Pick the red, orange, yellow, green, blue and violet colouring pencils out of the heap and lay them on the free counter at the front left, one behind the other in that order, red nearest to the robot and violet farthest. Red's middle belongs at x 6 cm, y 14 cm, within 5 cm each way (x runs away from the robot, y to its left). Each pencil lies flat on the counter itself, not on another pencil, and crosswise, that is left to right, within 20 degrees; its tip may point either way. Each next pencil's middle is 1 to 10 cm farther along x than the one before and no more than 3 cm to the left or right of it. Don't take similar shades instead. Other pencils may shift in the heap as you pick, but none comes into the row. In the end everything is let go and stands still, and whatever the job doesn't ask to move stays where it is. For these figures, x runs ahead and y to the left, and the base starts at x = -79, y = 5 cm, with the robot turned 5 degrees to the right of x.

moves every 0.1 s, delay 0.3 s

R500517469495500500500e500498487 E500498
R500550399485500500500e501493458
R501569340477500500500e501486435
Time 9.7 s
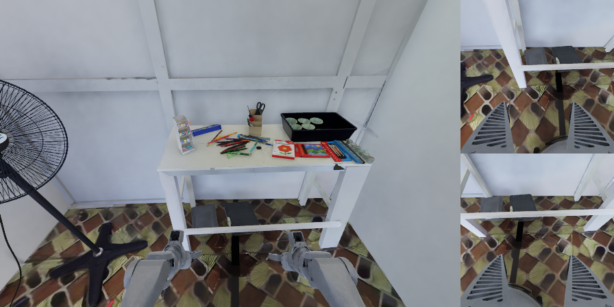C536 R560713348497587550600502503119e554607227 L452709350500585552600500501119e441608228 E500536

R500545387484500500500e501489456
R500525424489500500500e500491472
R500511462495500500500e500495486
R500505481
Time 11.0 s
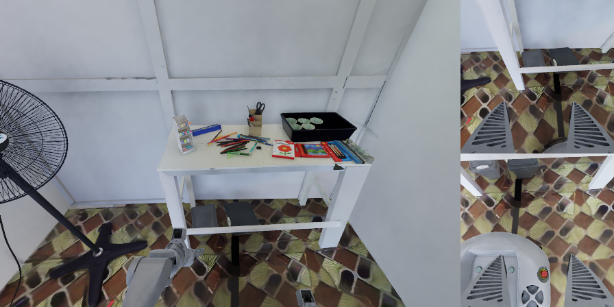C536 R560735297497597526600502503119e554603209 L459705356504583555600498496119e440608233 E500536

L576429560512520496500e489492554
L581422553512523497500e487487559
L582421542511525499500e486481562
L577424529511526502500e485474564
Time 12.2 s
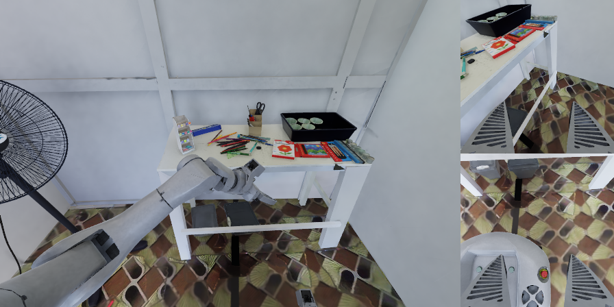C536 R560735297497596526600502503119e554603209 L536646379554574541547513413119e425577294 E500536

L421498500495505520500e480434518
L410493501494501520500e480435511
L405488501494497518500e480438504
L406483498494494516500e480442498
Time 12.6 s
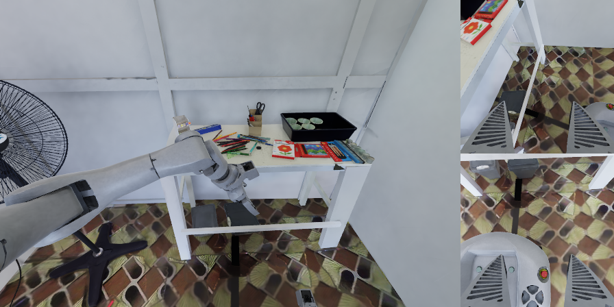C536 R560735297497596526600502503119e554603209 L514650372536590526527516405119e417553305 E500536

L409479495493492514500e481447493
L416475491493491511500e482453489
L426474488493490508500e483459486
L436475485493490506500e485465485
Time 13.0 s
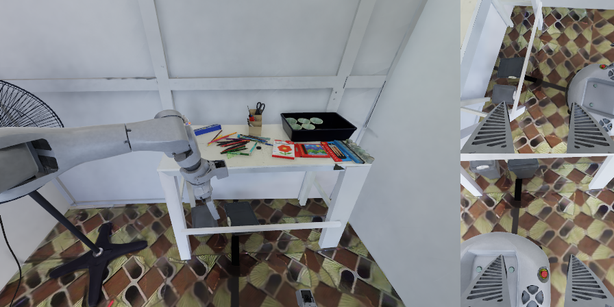C536 R560735297497596526600502503119e554603209 L476648366512598515529511405119e410531306 E500536

L447477484494490505500e487471485
L459480485495491503500e489476486
L470483486496493502500e491481488
L479487490498495501500e493487490
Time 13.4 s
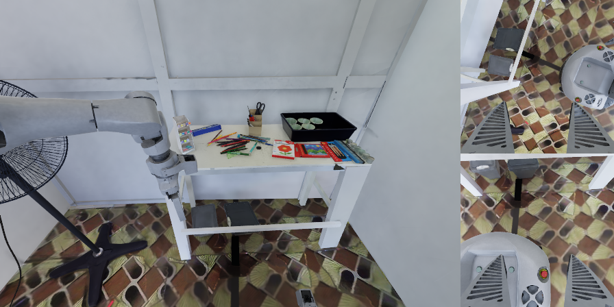C536 R560735297497596526600502503119e554603209 L449640358501600504541503409119e404517301 E500536

L489492494499497500500e495492494
L496496498e498497498
L499498499
hold
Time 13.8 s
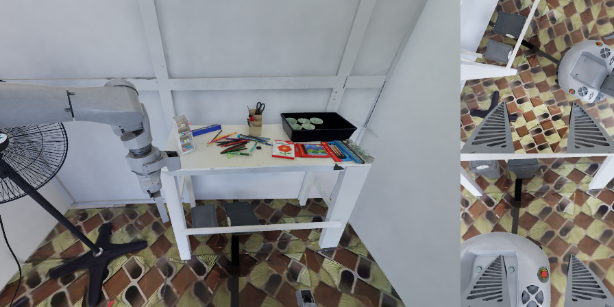C536 R560735297497596526600502503119e554603209 L440636354499600500548500412119e401511297 E500536

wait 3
B505500498
B510499497
B515499496
B519498496
B521498495
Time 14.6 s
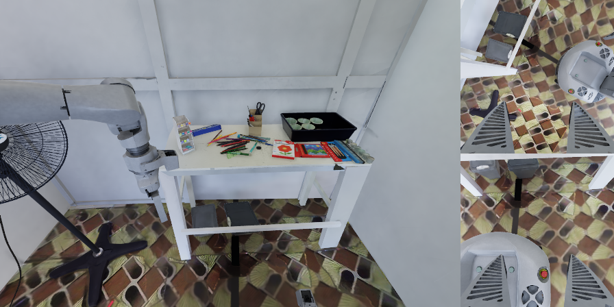C536 R560735297497596526600502503119e554603210 L440635354499600500548500412119e401511297 E500536

B522498495
B522497495
B522497495
B522497495
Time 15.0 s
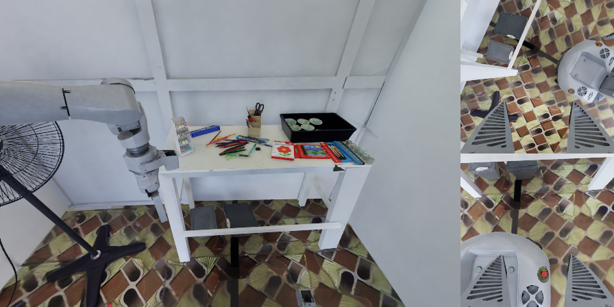C536 R558733300497596526600502502119e551601213 L437634357499600500548500412119e398509301 E500536

B522497495
B521497494
B521497494
B521497495
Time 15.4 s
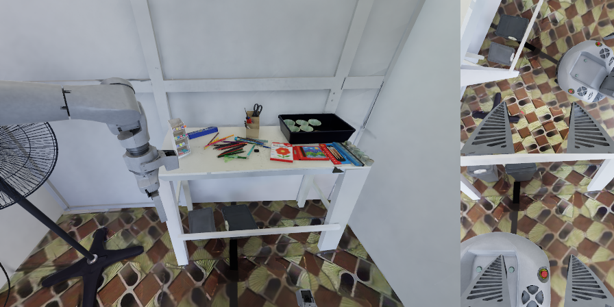C536 R555736296497596526600502501119e547604209 L435637355499600500547500411119e395512298 E500536

B522497495
B522497495
B522497495
B522497495
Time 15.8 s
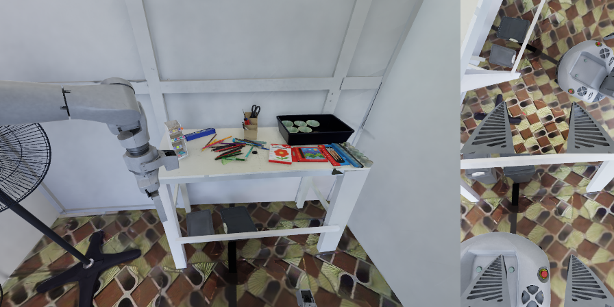C536 R556733299497596526600502502119e550601211 L436634356499600500548500412119e396509299 E500536

B522497495
B522497495
B522497495
B522497495
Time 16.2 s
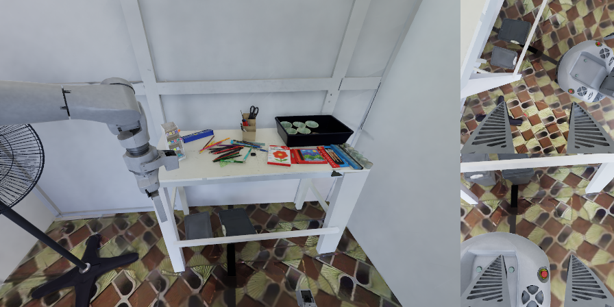C537 R557733293497596526600502501119e550601206 L437633351499600500547500412119e397509295 E500536

B522497495
B521497495
B521497494
B521497495
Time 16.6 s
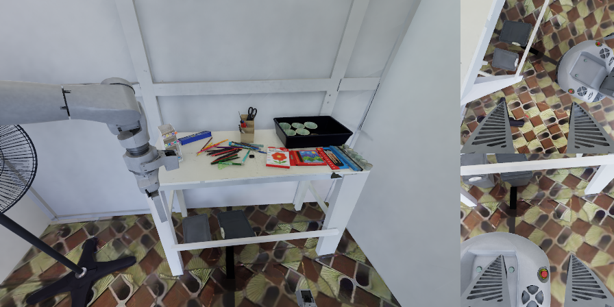C537 R557733299497596526600502501119e550601212 L438634358499600500546500411119e398509302 E500536

B522497495
B522497495
B522497495
B522497495
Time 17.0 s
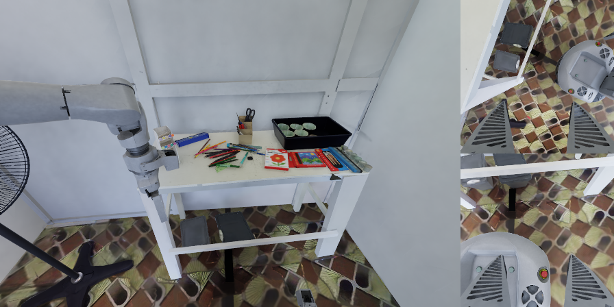C536 R559734298497596526600502502119e552602211 L438635355499600500548500412119e399510298 E500536

B522497495
B522497494
B522497494
B522497495
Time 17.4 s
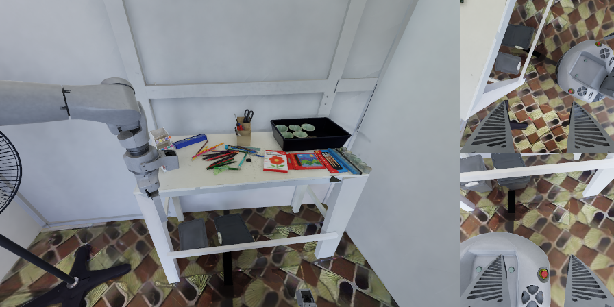C536 R557735298497596526600502501119e550603211 L437636356499600500547500412119e397511300 E500536

B522497495
B522497495
B521497495
B521497495
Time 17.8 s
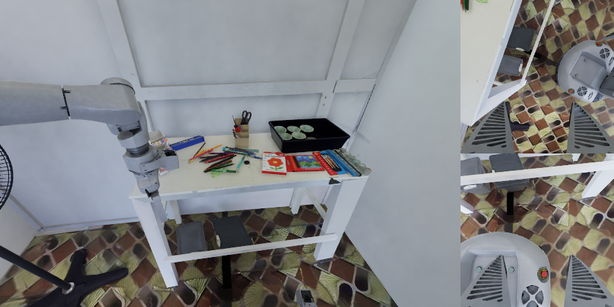C536 R556735298497596526600502501119e548603211 L436636357499600500547500412119e396511300 E500536

B521497495
B522497495
B522497495
B522497495
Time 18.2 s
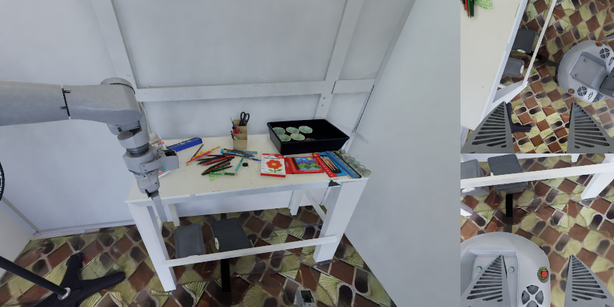C536 R560735299497596526600502502119e553603212 L439635356499600500547500412119e400511300 E500536

B522497495
B522497495
B522497495
B522497494
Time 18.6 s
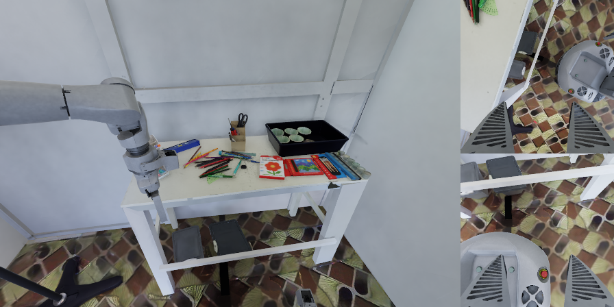C536 R560733298497596526600502502119e553601211 L439634356499600500548500412119e400509299 E500536

B522497494
B522497495
B522497495
B522497495
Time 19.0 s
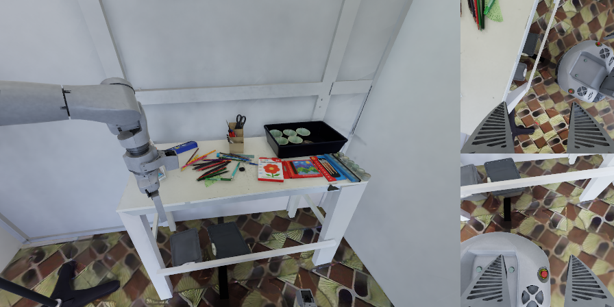C537 R559737298497596526600502502119e553605211 L439637355499600500548500412119e400513298 E500536

B522497495
B522497495
B522497495
B521497495
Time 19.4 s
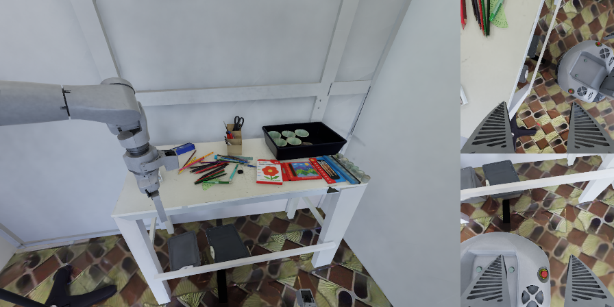C536 R561733297497596526600502502119e555601210 L440634354499600500548500412119e401509298 E500536

B521497495
B521497495
B522497495
B522497495
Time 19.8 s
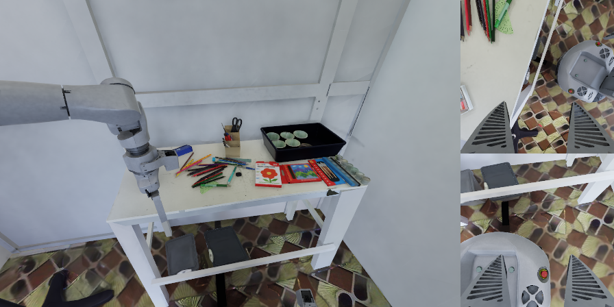C536 R558737294497596526600502501119e551605207 L439638353499600500547500411119e399513297 E500536

B522497494
B522497494
B522498495
B522498495
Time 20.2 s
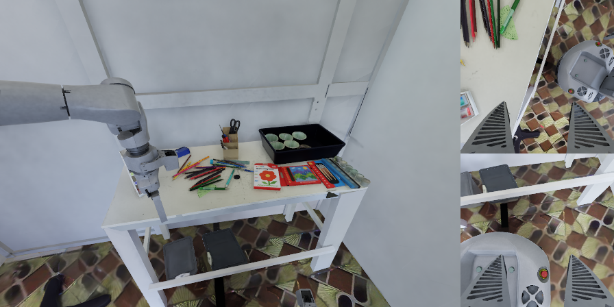C536 R556735304497596526600502503119e549603216 L435635360499600500548500412119e396511303 E500536

B522498495
B522497495
B522497495
B522497495
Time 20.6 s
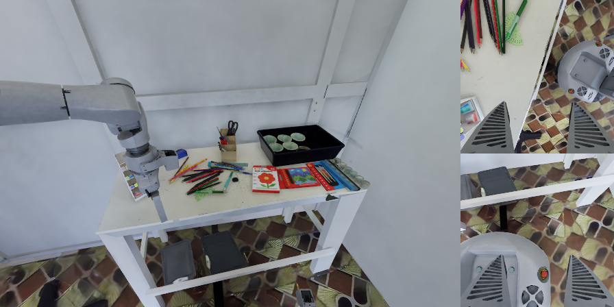C536 R559732301497596526600502501119e552600214 L439633360499600500547500412119e399508303 E500536

B522497495
B522497495
B522497495
B522497495
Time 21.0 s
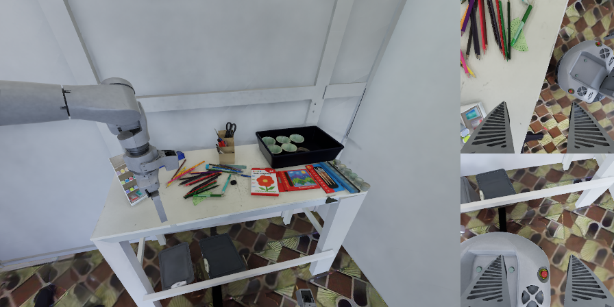C536 R560736300497596526600502503119e554604213 L439636356499600500548500412119e400512299 E500536

B522497494
B522497494
B522497495
B522497495
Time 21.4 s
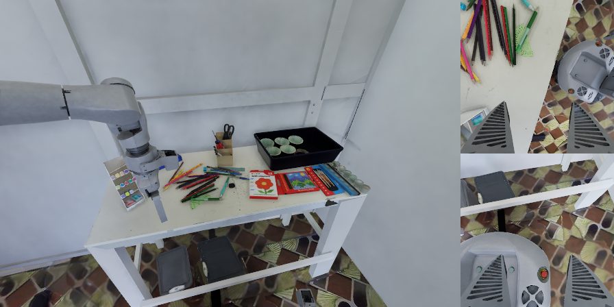C536 R564736297497596526600502502119e557604210 L443637355499600500547500412119e404512298 E500536

B522497495
B522497495
B522498495
B521498495
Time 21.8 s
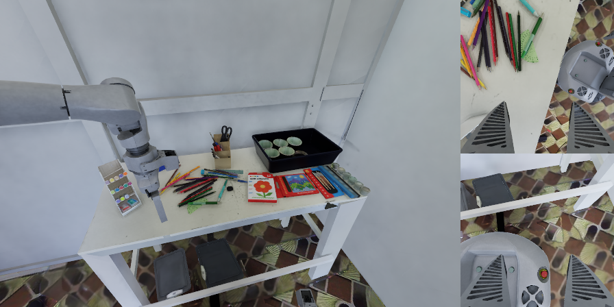C536 R558734298497596526600502502119e551602211 L438635356499600500547500412119e399510299 E500536

B521498495
B522497495
B522497495
B522497495
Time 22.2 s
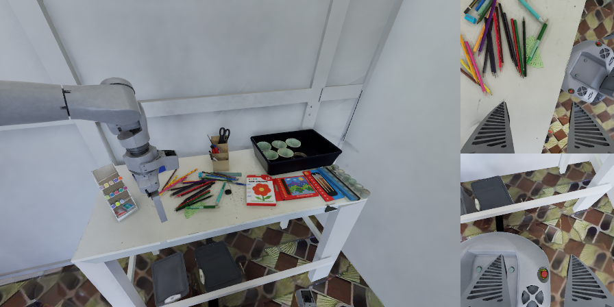C537 R559736298497596526600502502119e552604211 L439637356499600500547500412119e399512300 E500536

B522497495
B522497494
B522497495
B522497495
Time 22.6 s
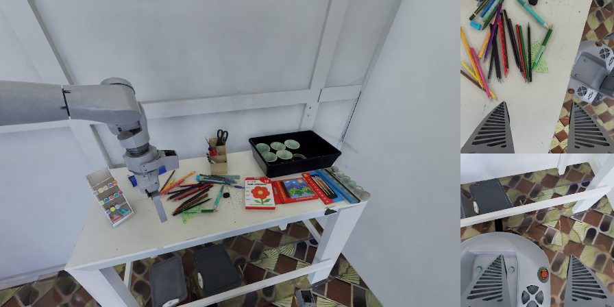C536 R554734300497596526600502502119e548602213 L434635357499600500548500412119e394510300 E500536

B522497495
B522497495
B517498496
B512499498
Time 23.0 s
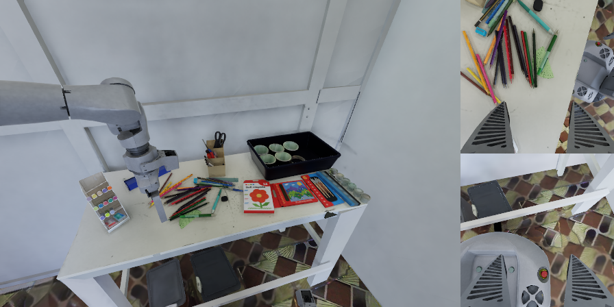C537 R561732299497596526600502503119e555600212 L440633355499600500548500413119e401508298 E500536

B507499499
hold
hold
hold
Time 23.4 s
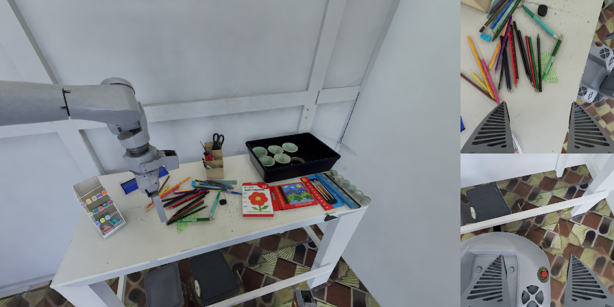C536 R559733299497596526600502502119e553601211 L439634356499600500548500412119e400509299 E500536

hold
L503502501499499500500e504500504
L509506502498499500500e512500511
L516512505496499500500e521500519
L524517510496498499500e532500525
L531519514496497499500e541500529
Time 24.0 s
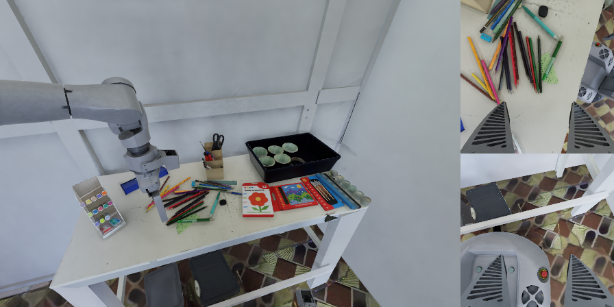C536 R559733298497596526600502502119e553601211 L440635356499600498549499413119e403509302 E500536

L535518522498496500500e549501529
L540516528500496500500e555502527
L542514533502496500500e558503523
L543510537504496500500e557504517
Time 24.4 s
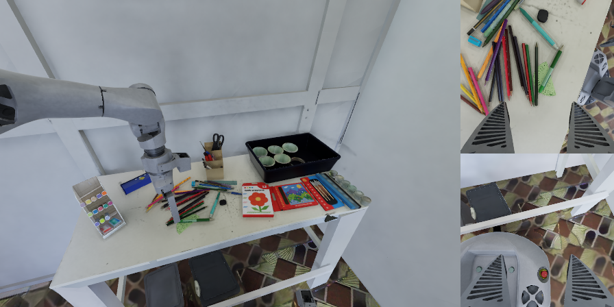C536 R559733298497596526600502502119e553601211 L451642360501600492554493416119e417509311 E500536

L541506538506496500500e553504512
L538503534506497500500e546504507
L531500529506498499500e535503503
L521500518504499499500e522502501
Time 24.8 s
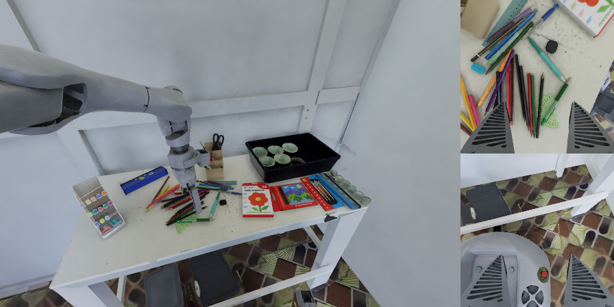C536 R559733298497596526600502502119e553601211 L466647374501600496560496420119e437511319 E500536

L509498509e509500500
L503499503
L501500502
L502500502
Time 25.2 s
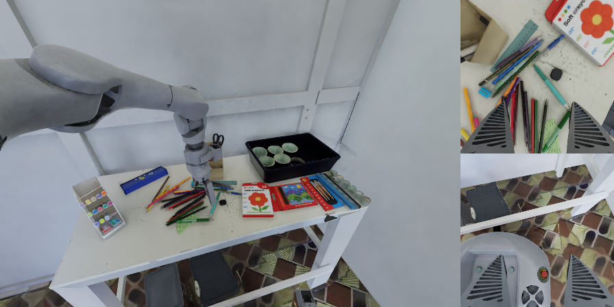C536 R559733298497596526600502502119e553601211 L475647381502600501562499421119e448512320 E500536

hold
hold
hold
hold
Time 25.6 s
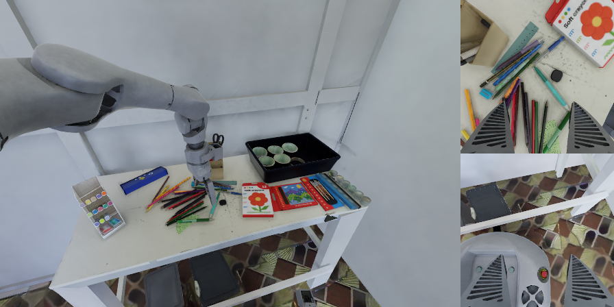C536 R559733298497596526600502502119e553601211 L475646382502600501562500421119e449512320 E500536

L502505502500500500460
L504510504500500500460
L502510503500500500460
L500508501500501501460
L499507501500501501460
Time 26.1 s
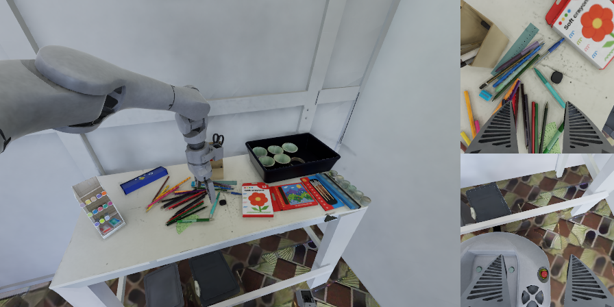C536 R559733298497596526600502502119e553601211 L476648383503600501562499422074e450513320 E500536

L500508501500500500478
L499509501500500500493
L498510500
L499512500
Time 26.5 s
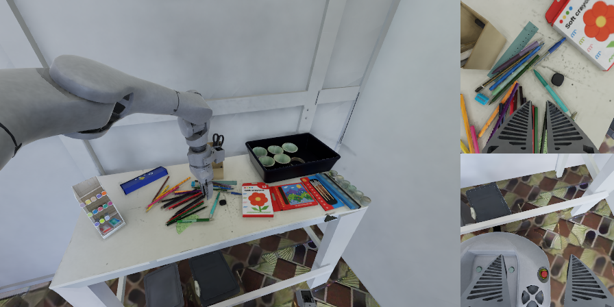C536 R559733298497596526600502502119e553601211 L476651383503600501562499422020e452516321 E500536

L499514501
L498509501
L498507501
L498507502
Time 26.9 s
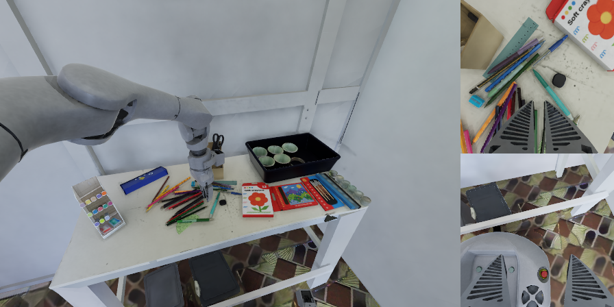C536 R559733298497596526600502502119e553601211 L476656383503600501562499422018e453519321 E500536

L497507501
L496505500
L493502498
L491501497
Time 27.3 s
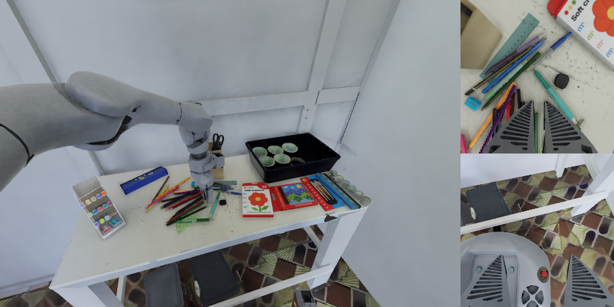C536 R559733298497596526600502502119e553601211 L476658383503600501562499421018e453521321 E500536

L492500498
L494499497
L495499497
L495499498
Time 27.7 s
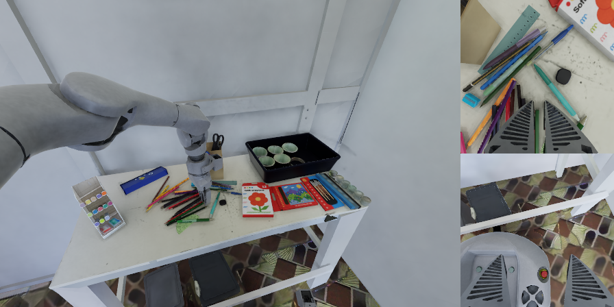C536 R559733298497596526600502502119e553601211 L473659381502600501562499421018e451520321 E500536

L496499499
L497498499
L497498498
L497499498
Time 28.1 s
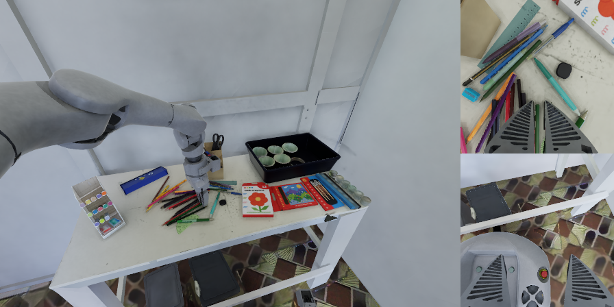C536 R559733298497596526600502502119e553601211 L471659380502600501562499421018e448519321 E500536

L497499499
L498499500
L498498500
L498499500
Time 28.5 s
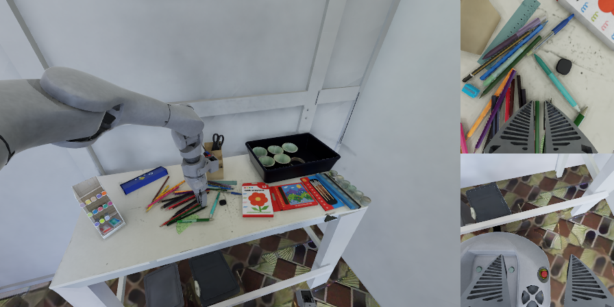C536 R559733298497596526600502502119e553601211 L470659379502600501562499421018e446519321 E500536

L498499500
L498499499
L498499499
L498499500
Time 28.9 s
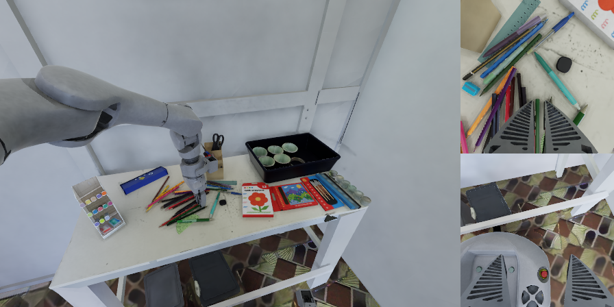C536 R559733298497596526600502502119e553601211 L469659378502600501562499421018e445518321 E500536

L498499500
L497499499
L497499499
L497499500
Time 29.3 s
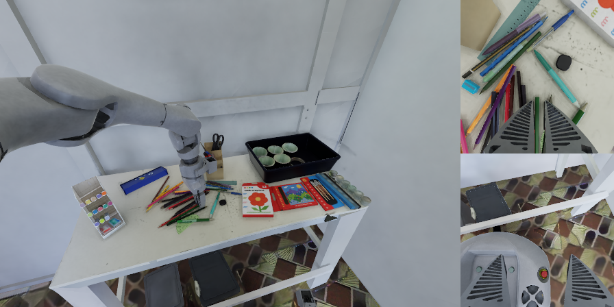C536 R559733298497596526600502502119e553601211 L469659378502600501562499421018e444518321 E500536

L498499500
hold
hold
hold
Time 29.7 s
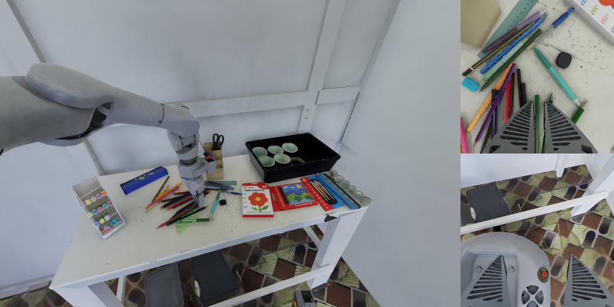C536 R559733298497596526600502502119e553601211 L468659377502600501562499421018e443517321 E500536

hold
L499500500
L498501499501501500500
L497502500501502500500
L498502501
L498501502500501501495
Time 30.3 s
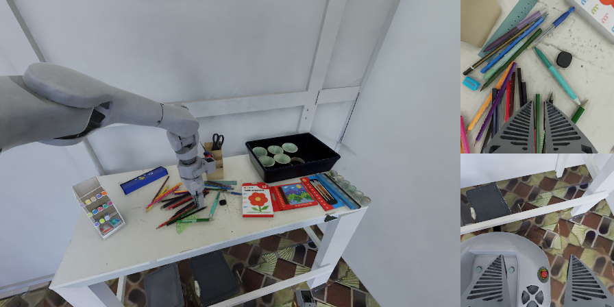C536 R559733298497596526600502502119e553601211 L467659377502600502561500421018e442517320 E500536

L498501501500501501495
L499501500500501500495
L498501500500501500495
L498501500500500500495
